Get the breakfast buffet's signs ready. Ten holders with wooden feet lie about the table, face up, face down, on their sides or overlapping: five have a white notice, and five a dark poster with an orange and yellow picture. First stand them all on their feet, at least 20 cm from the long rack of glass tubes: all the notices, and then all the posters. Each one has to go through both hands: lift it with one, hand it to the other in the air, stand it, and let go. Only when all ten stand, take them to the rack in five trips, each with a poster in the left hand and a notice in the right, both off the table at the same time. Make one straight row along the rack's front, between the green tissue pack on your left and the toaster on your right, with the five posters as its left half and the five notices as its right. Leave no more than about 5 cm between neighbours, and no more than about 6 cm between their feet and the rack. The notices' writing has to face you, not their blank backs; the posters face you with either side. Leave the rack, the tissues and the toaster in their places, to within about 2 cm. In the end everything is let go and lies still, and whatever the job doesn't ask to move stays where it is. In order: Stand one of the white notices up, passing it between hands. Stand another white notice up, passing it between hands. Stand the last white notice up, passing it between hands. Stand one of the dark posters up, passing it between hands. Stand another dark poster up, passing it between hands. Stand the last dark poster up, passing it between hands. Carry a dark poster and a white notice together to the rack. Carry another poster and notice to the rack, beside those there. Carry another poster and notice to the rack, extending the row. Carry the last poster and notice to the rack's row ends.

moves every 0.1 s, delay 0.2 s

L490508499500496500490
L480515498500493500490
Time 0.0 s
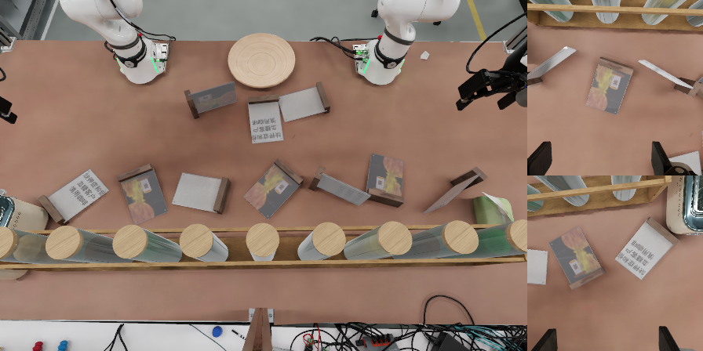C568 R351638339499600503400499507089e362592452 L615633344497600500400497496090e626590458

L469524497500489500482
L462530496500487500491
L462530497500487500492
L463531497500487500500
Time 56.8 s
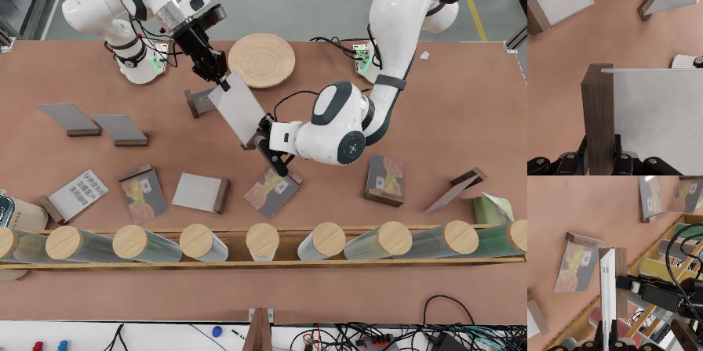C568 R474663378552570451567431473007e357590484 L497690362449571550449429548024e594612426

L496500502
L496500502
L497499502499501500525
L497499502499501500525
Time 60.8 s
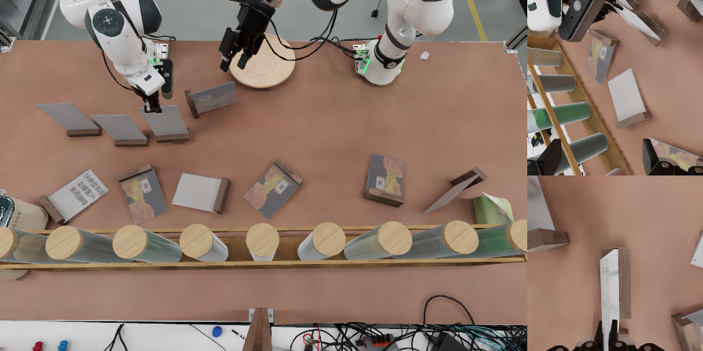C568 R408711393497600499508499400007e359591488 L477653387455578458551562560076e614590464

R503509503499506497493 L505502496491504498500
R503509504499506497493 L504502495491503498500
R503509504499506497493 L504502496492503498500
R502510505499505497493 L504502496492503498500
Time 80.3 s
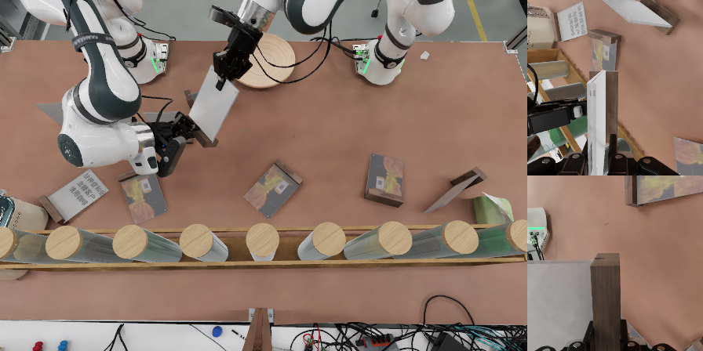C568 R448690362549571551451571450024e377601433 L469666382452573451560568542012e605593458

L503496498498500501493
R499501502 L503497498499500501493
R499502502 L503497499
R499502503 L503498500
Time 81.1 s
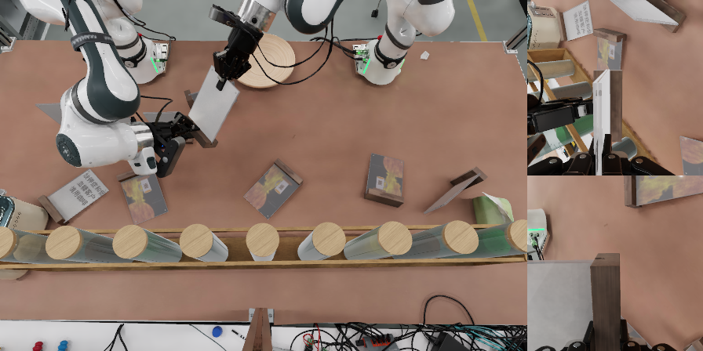C568 R448689362550571550450571450024e377601433 L468665382451571450559570541007e605593458

R493495496500499500528 L501498503501498499493
R486488489499500501520 L497499507503495498493
R473485481497502502524 L492502514506493497493
R462483475494504504518 L486503519508492497493
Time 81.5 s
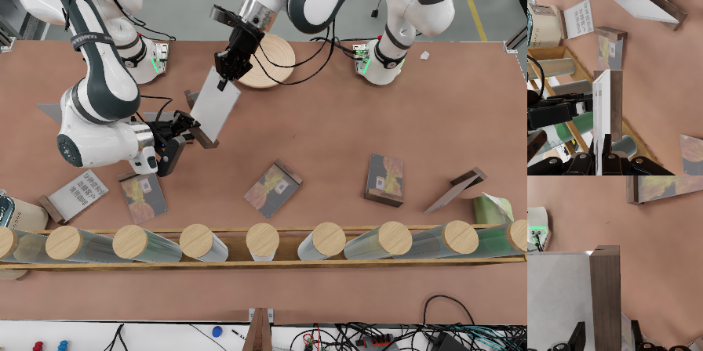C568 R448689362549570552450571451048e377601433 L470664381451571449559569541007e605593458

R461485476494504504517 L483502519508493498493
R456491478492504506521 L480504519509493498493
R454496481492504508517 L478508519511492498493
R450502482491505509517 L475511520512491498493
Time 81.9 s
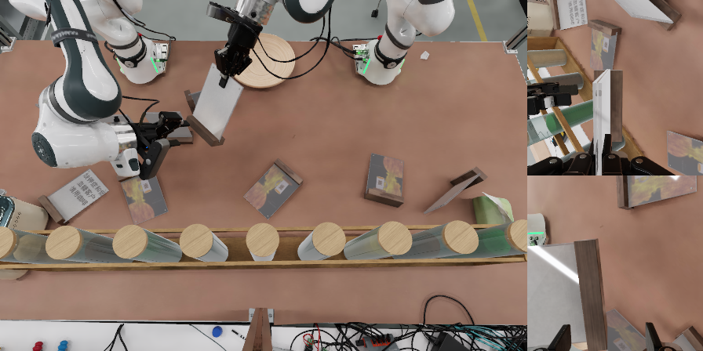C568 R439684357551572548447570451069e375600434 L470664384457574449557566549007e605593459

R462504487492504507505 L475511516510494499493
R461507487491505507500 L474514516510494499493
R459509486490506508500 L474517517511494498493
R453510484488507509500 L475519518512492497493
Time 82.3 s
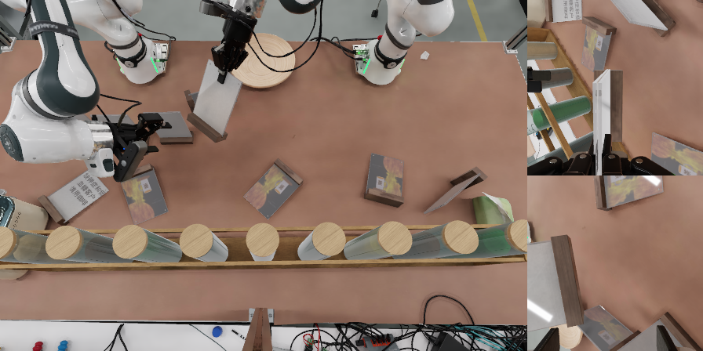C568 R427683353549577542441564451086e372598436 L469664387463578450554562557007e603593459

R461508487490505508500 L476516517510494498493
R459508488490505508500 L475517518510494498493
R457508486489505508500 L475519519511494498493
R452510483488506509500 L476521520512492498493
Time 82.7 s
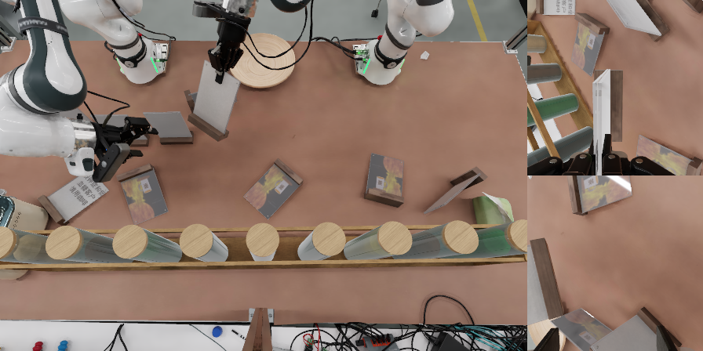C568 R417685349547582534434558451086e370597440 L467667389468582453550557565007e600595458

R460508487490505508500 L477519518510494498493
R459509487490505508500 L477520518511494498493
R457510486489505509500 L477523519512494498493
R452511483488506509500 L478525519513493497493
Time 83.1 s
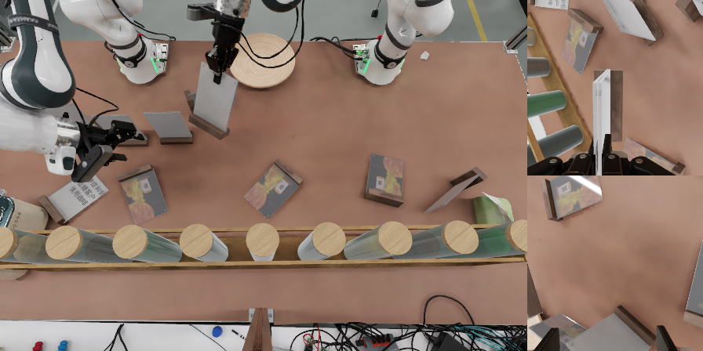C568 R406687346543586525428550452086e368595443 L465670391473585455545552572007e596597457

R461508487490504508500 L479522518511494498493
R459508486490504508500 L478523518511494498493
R457509485490504509500 L479525519511494498493
R452511482489505510500 L479527520512493497493
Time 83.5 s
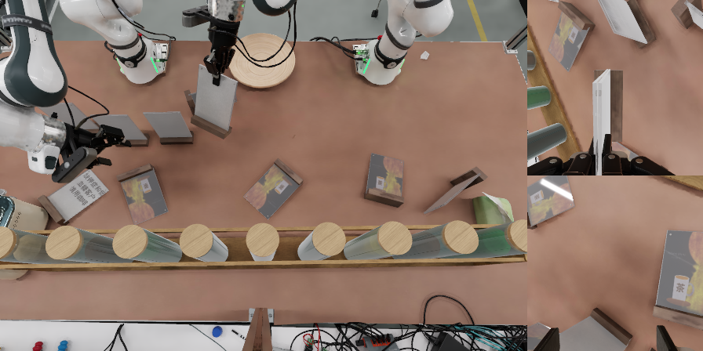C568 R395690342540590516422542454086e366594446 L464674393477589460541546579007e592599455

R461509486491504508500 L480524519511495498493
R460510486490504508500 L480525519511494498493
R458511484490504509500 L480526519512493498493
R453513482489505510500 L481528520513492497493
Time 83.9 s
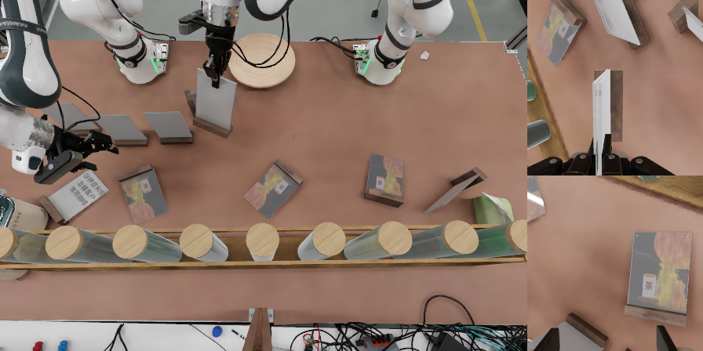C568 R384694339535593508417535457086e365594447 L463678394481591464535541584007e589601454

R462509486491504508500 L482524519511495497493
R461510485491504508500 L481526519511495497493
R460512483490504509500 L481527519512494498493
R455515480489505510500 L482530520513493497493
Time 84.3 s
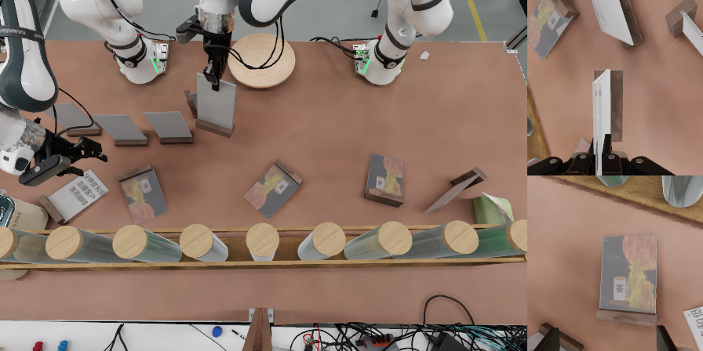C568 R373698335530596500412527460086e364593447 L462683395486594468529534589007e585604452

R463512485491503509500 L482526519511494498493
R463515484491503509500 L483527519511494498493
R461517481491504510500 L483527519512494498493
R457521477490505511500 L484529520513493497493
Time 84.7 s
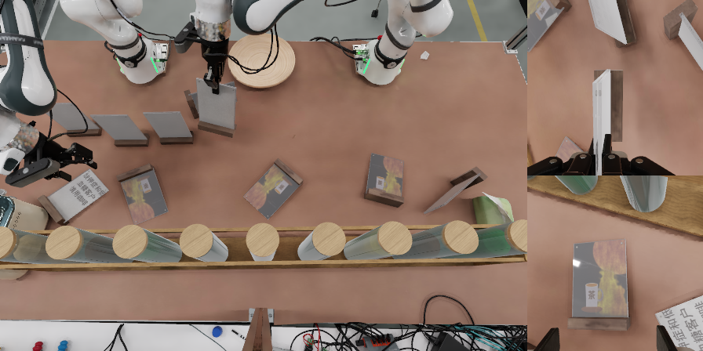C568 R363702331524597491409519465086e363593447 L461688396490596474523528593007e582607450

R464518480492504509500 L484525519512495498493
R464522478493504509500 L484527517512494498493
R463525476492504510500 L484528517512494498493
R459529472491505511500 L485530517513492497493
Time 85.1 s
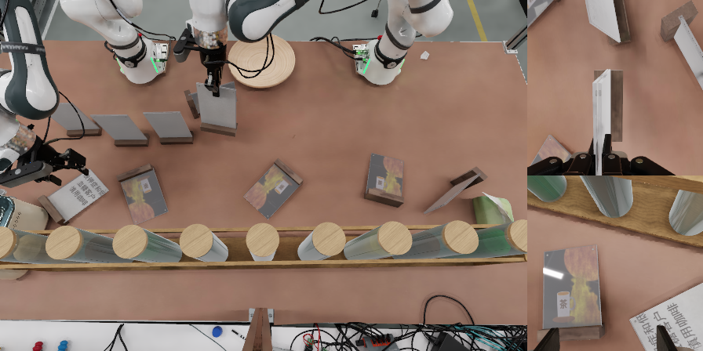C568 R354707328517597483406512469086e362594446 L461693397493598479516522596007e578610448

R467525477493504510500 L485526517512494498493
R468528476493504510500 L485528517512495498493
R468529474492505510500 L485530517512495499493
R465532472490507511500 L486533518512494498493
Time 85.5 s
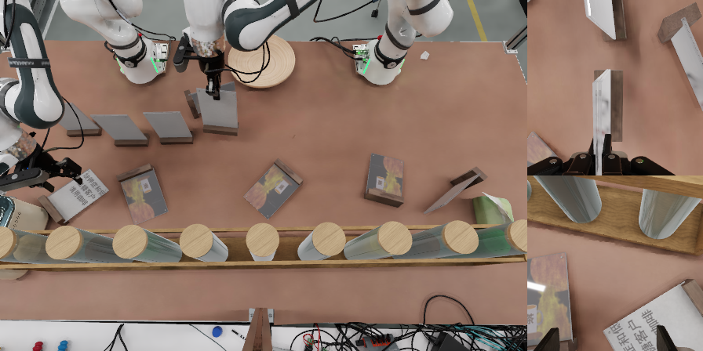C568 R345714323510597476403504474086e362596442 L460698397496599485509515598007e575613446

R471526477492506509500 L487529517511496499493
R473530476492507509500 L487530518510496499493
R475530475491508510500 L487530518510497499493
R476531473490508510500 L487530519510497499493
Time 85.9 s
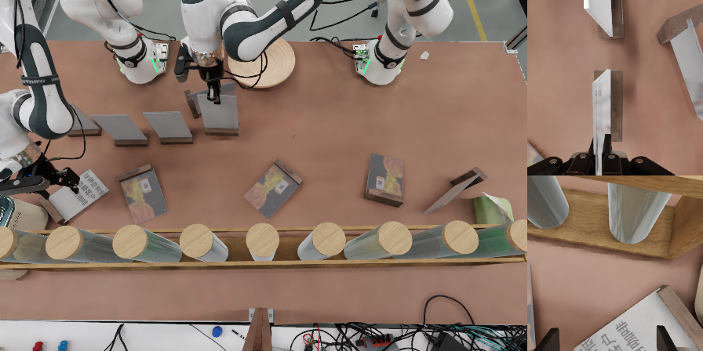C568 R338722319501595469402495480086e362599435 L460704397498599490503510599007e573616444

R481527477491507509500 L487527519510498499493
R485525479492506508500 L487525518509499500493
R489521480492505507500 L487523518508499500493
R490517481493505507500 L487521518507500500493
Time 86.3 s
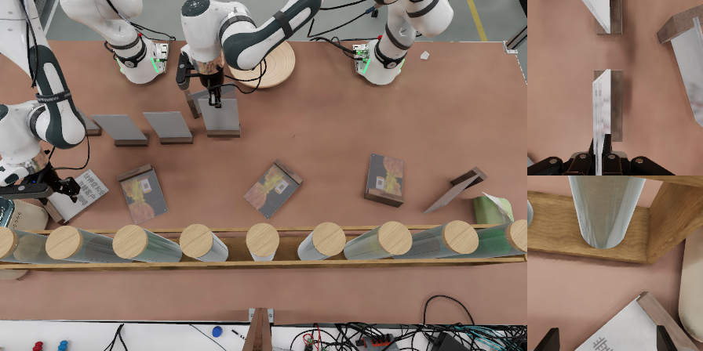C568 R331730315492592463402486488086e363603428 L460709397500600493500507600007e571619443

R492514482493504506500 L486519519507500500493
R493512483494504506500 L486518519507500501493
R494510484494503505500 L486517518507500501493
R494509484494503505500 L486517518507500501493
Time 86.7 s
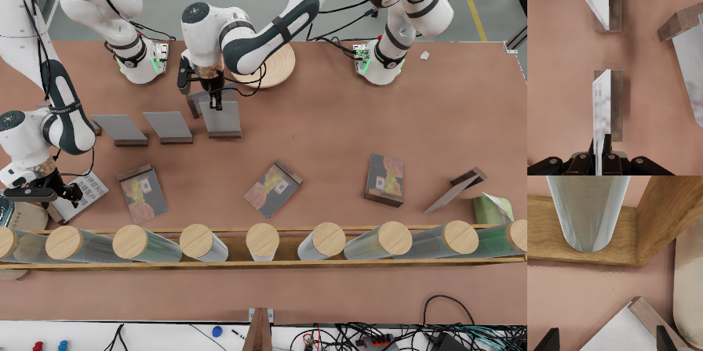C568 R329736313486590459402482494086e364606423 L460712397501600494498506600007e570620442

R494508484495502505500 L486517518507501501493
R494508484495502505500 L485518518507501501493
R495507485495502504500 L485517518506501501493
R497504485496501504500 L485515518506501502493
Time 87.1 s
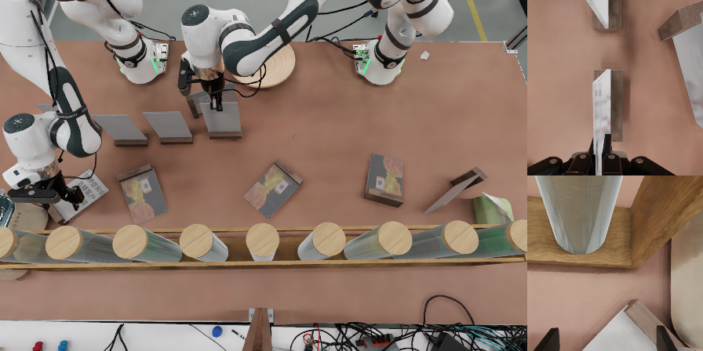C568 R328738312482588457402479497086e366609420 L460714398502600495498505600007e570621442

R498502486496501503500 L485514518506501502493
R498500486496501503500 L486513518506501502493
R498499486496500502500 L487512518506501501493
R498500486497500502500 L487512518506501501493
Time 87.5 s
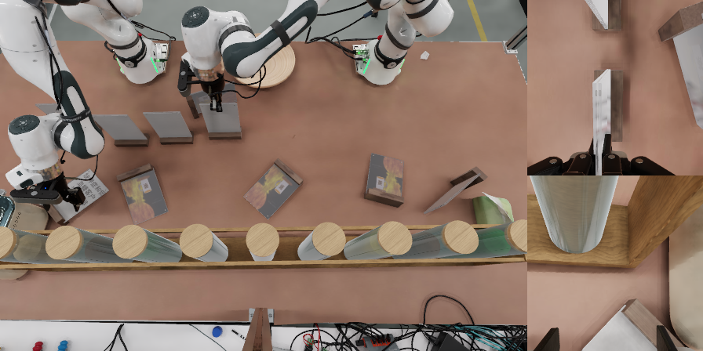C568 R327740311480588456403477498086e367610419 L460715398501600495498505600007e569622442

R499501488 L488511515505501501493
R500502491 L490509510504501501493
R500502494 L494505505
R499501498 L497500501
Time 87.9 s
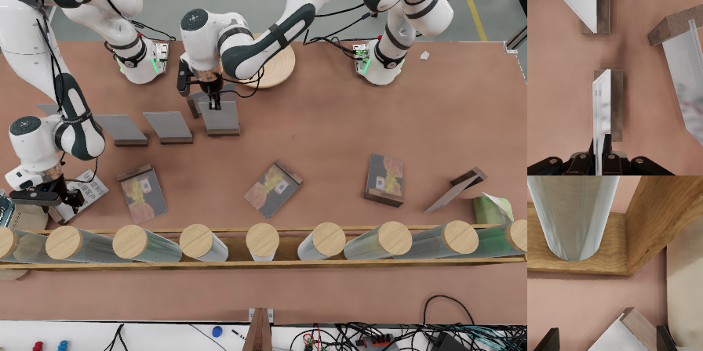C568 R327739309479586454403476499086e367611418 L458717401500600499497501600007e568623442

L500497499
R499498502 L502496499
R500497502 L503497499
R501498502 L504498500
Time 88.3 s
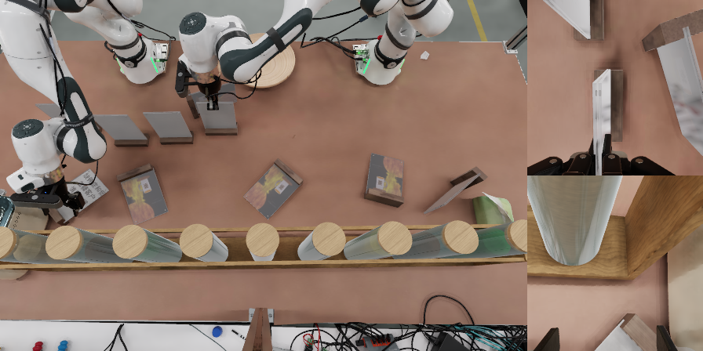C568 R326740307478586454403475499086e368612416 L456718402499600501498499600007e567625441

R502498502 L504499500
R502498502 L504499500
R502498502 L504499500
R501498502 L504499500
R501498502 L504499500
R501498502 L503499501
R501498502 L502499501
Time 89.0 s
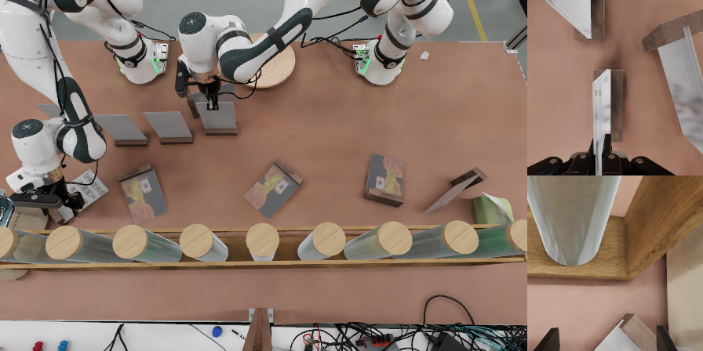C568 R326740307478586454403475499086e368612416 L456718402500600501498499600007e567625441

R501498502 L502499501
R501498502 L502500501
R501498503 L502501501
R501499503
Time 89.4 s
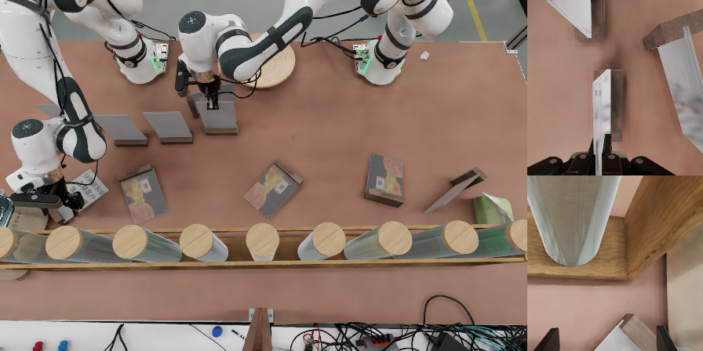C568 R326740307478586454403475499086e368612416 L456718402500600500498500600007e567625442

R501500503
R500501504
R500501503
R500501502
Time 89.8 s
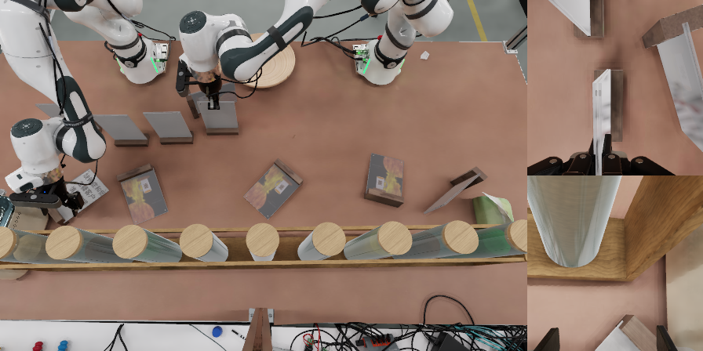C568 R326739307478586453403475500086e368612417 L457718402500600501499499600007e567624442

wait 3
R496513493
R492526487
R492526486
R489533480
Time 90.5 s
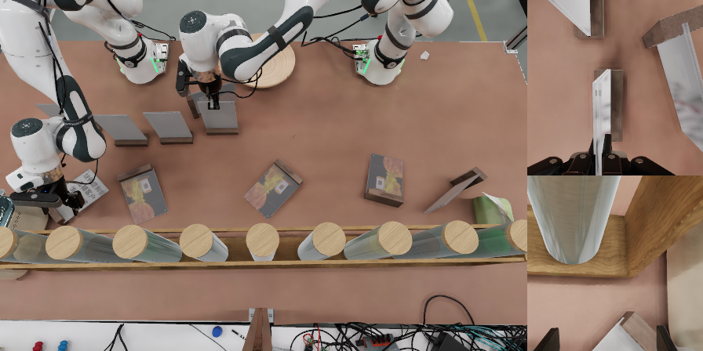C568 R327740308479586454403476500086e367612417 L457718402500600500499500600007e567624442

R487537474
R487540470
R486542468498499503500
R488534472498499503500
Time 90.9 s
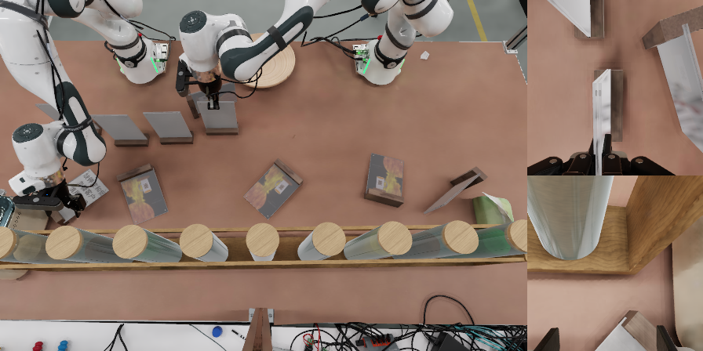C568 R325746307480587456403478500086e365615414 L457718402500600500499500600007e567624442

R490525477497498503500
R494517487497498502500
R498515498
R501515508501498502500
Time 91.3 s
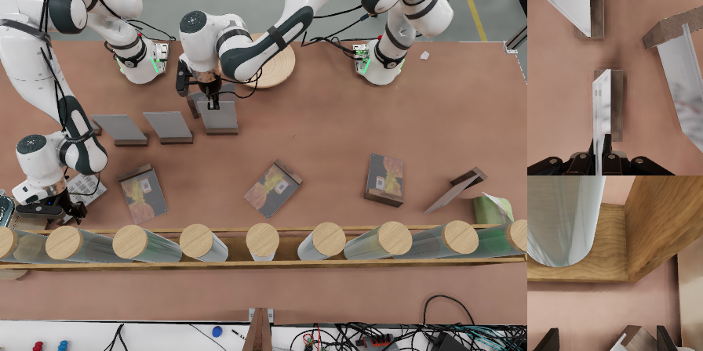C568 R323752302479587455403477500086e364621409 L457718402500600500499500600007e567624442

R503516516503498502500
R505517525507498502500
R507517534510498501500
R508518541514498501500
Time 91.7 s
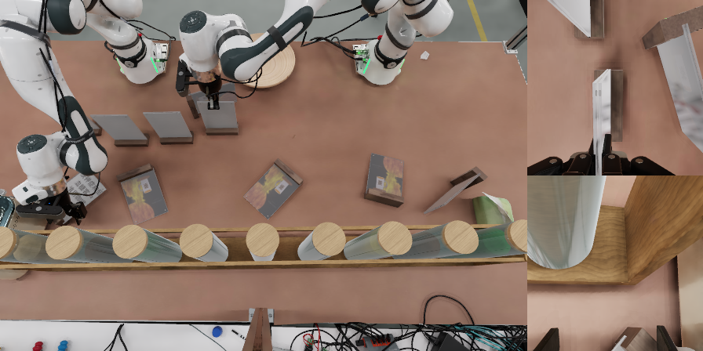C568 R323752302479586454403476500086e364621409 L457718402500600500499500600007e567624442

R509519545516499500500
R509520548517499499500
R508519546517499499500
R507518545517499500500
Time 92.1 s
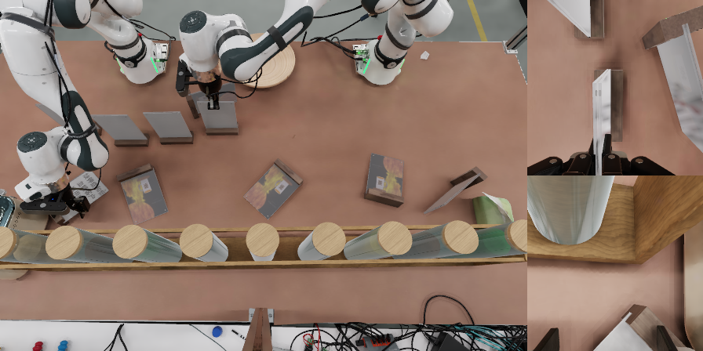C568 R325752310479590462403476496086e367618411 L457718402500600500499500600007e567624442

R505511538515499501500
R502504524510499501500
R501500512505499502500
R500483507502499502500
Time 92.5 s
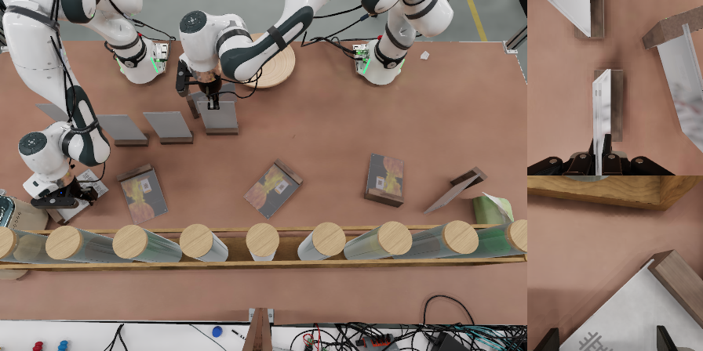C568 R328757322481596478402479492086e371616413 L457718402500600500499500600007e567624442

R500468507501498502500
R496463511503492502500
R493462515504486501500
R486470520506480501500
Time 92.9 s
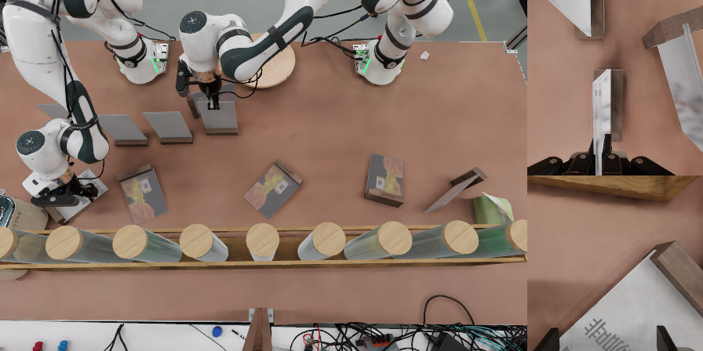C568 R329754324481596481403479490086e372613416 L457718402500600500498500600007e567624442

R478477523507475501500
R473482524508472502492
R472485522508471501492
R475486519507472501488
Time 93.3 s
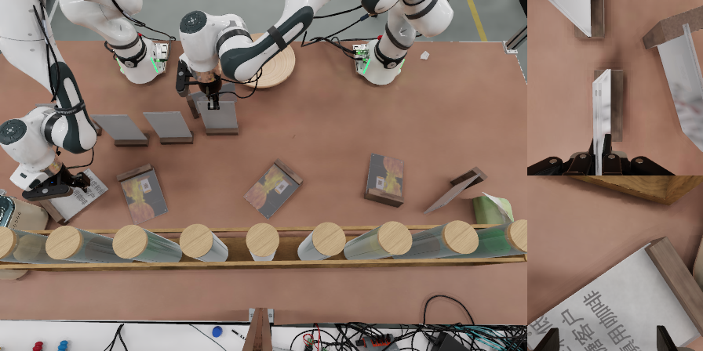C568 R326745330485598483406481473086e368606423 L457718402500600500498500600007e567624442

R478487516506475501495
R482488513505478502500
R487492508503485503500
R489494506503487503500
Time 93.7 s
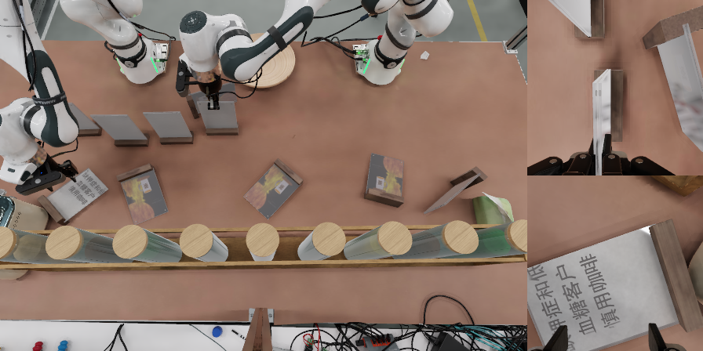C568 R320741336490599488415485449074e362603428 L457718402500600500498500600007e567624442

R490495505503488502500
R489496505503488502500
R487495505502488502500
R486494504502489503500
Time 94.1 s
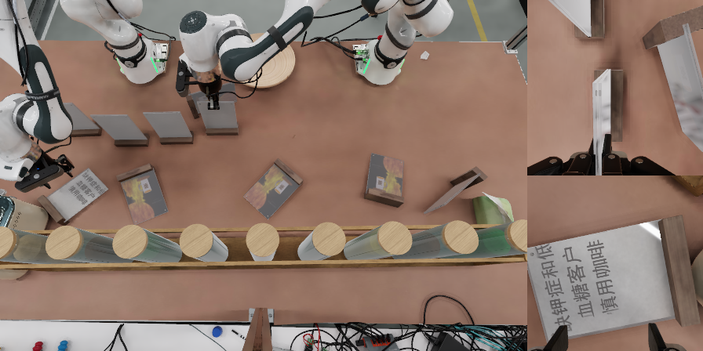C568 R318740339492599489422487439074e360602430 L457718402500600500498500600007e567624442

R486493504502489503500
R488494503502491503500
R490495501501493502500
R492497500501495502500
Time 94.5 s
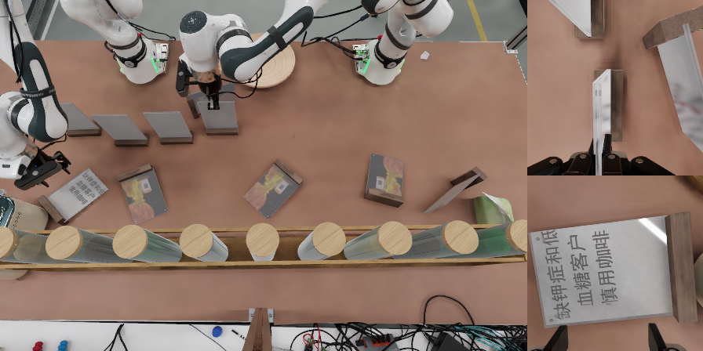C568 R316739341493599491427488433074e359601431 L457718402500600500498500600007e567624442

R493498499501496502500
R493499498501497503500
R493499498500497503500
R493498497500498502500
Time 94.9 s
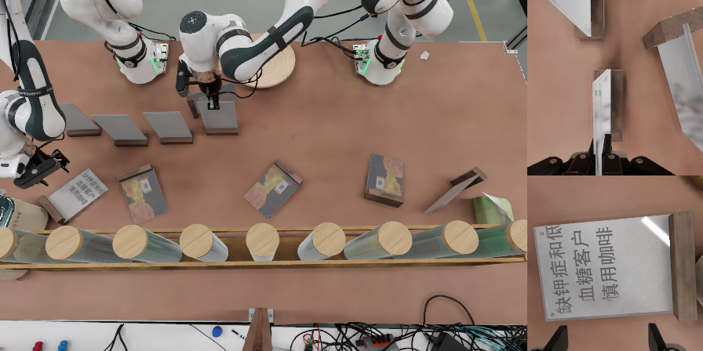C568 R316738341493599491429489431074e359601432 L457718402500600500498500600007e567624442

R494498497
R495498496
R497499496
R500500497
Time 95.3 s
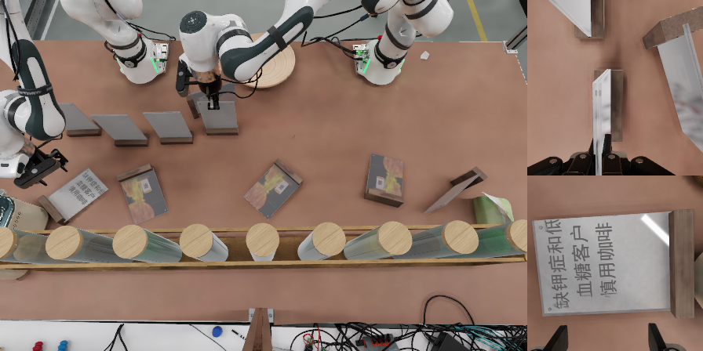C568 R314738342492599492431488429074e358601432 L457718402500600500498500600007e567624442

R501501498
R501502499
R500502500
R499502500
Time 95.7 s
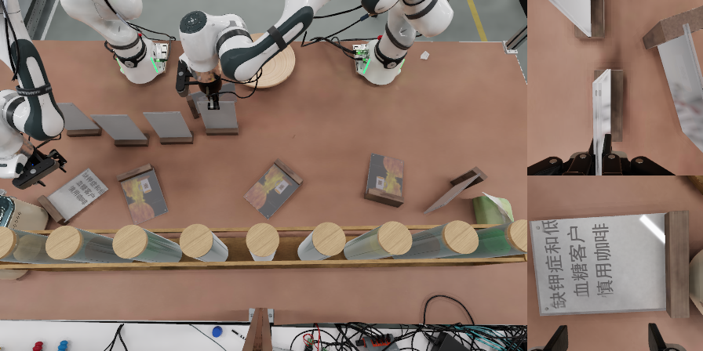C568 R314737341492599491431488429074e358601432 L457718402500600500498500600007e567624442

R499502500
R499502500
R499502500
R499502500
R499502500
R501502496502496502507
R502503493503492504507
R504504487505486507515
R505505482507482509508
R504507478509479510508
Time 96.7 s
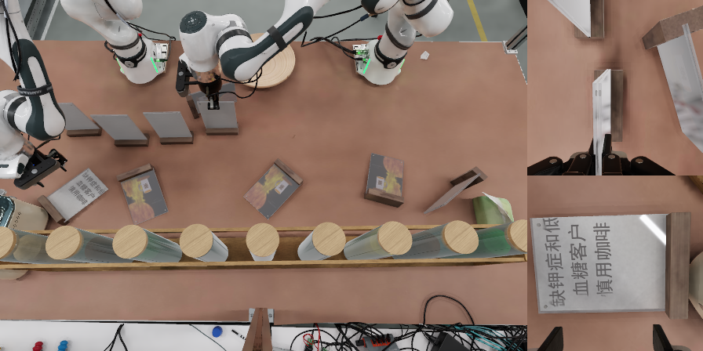C568 R314737340490599492434487426081e358601431 L457718402500600500498500600007e567624442

R501508475510477511500
R496509474510476511500
R492510474510475511500
R490510475511474512500
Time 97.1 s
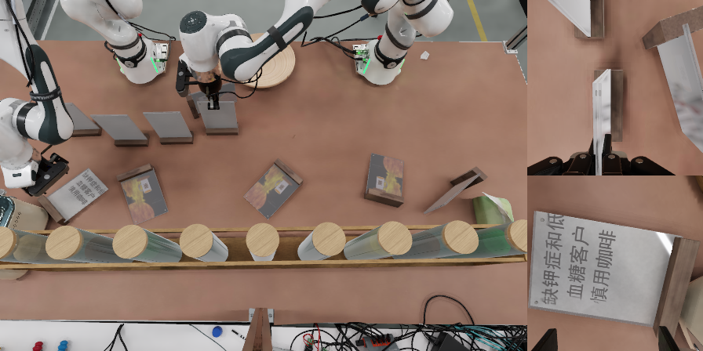C568 R316737335481598495451487414089e360603428 L457718402500600500498500600007e567624442

R489509476511474512500
R489509474511475512500
R489509473511476512500
R488509472509480510500
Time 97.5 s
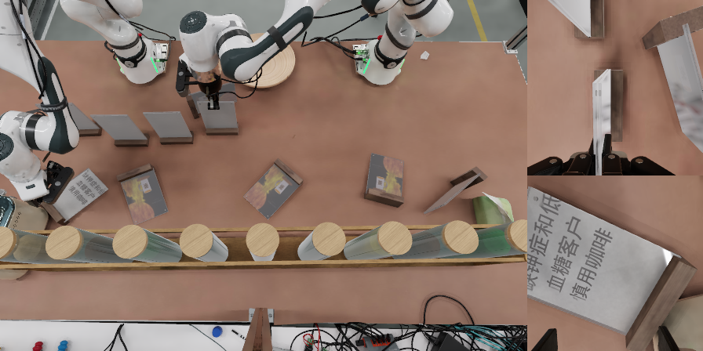C568 R314739329471596498475490404089e362608422 L457718402500600501498499600007e567624442

R487509473507484508500
R488508476506488506500
R489506481505491504500
R491505484505494503500
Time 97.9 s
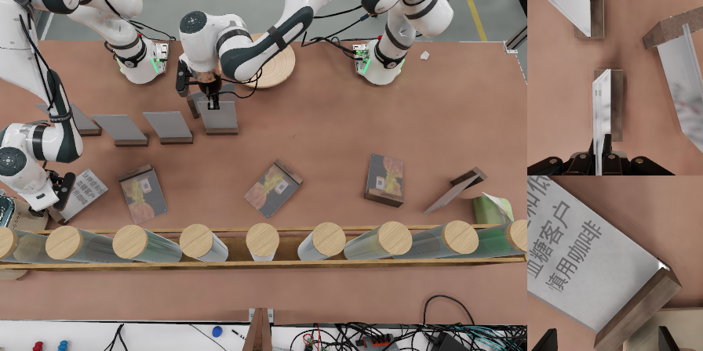C568 R312741322463593498494495400089e363612416 L457718402500600501498499600007e567624442

R492504487504496502500
R492504488503497502500
R492505488503497501500
R493505489503497501500
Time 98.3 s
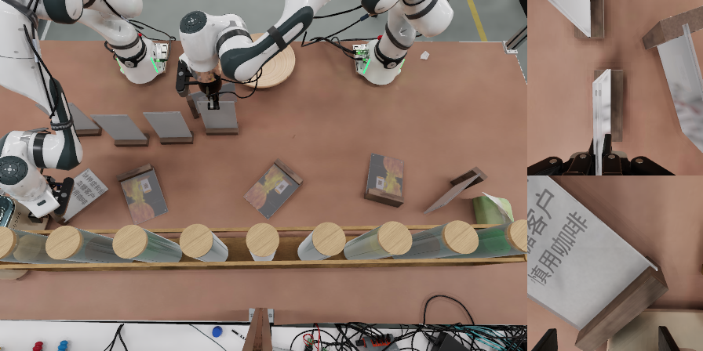C568 R310742318461592498498497400089e364616413 L457718402500600501498499600007e567624442

R493506490503497501500
R496505492502497500500
R498505495502498500500
R499504497502498500500
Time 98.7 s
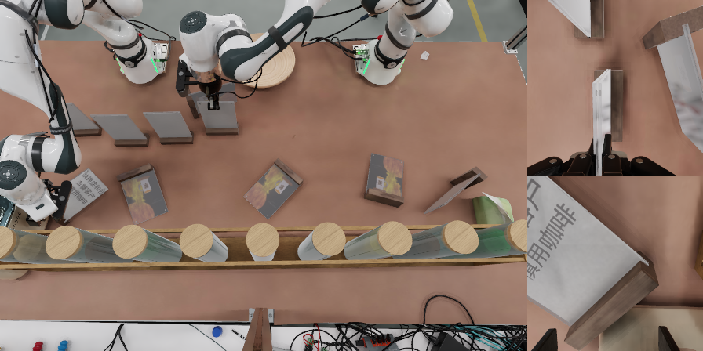C568 R308743315460592498500498400089e363618411 L457718402500600501498499600007e567624442

R500503497
R500503497
R500503497
R500504498
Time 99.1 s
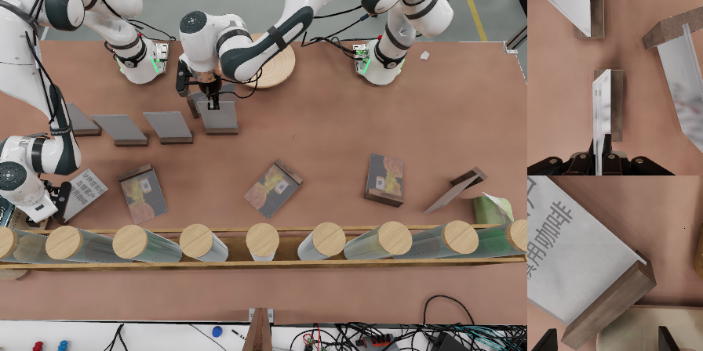C568 R308743314460591498500498400089e363618411 L457718402500600501498499600007e567624442

R500503499
R500502499
hold
hold
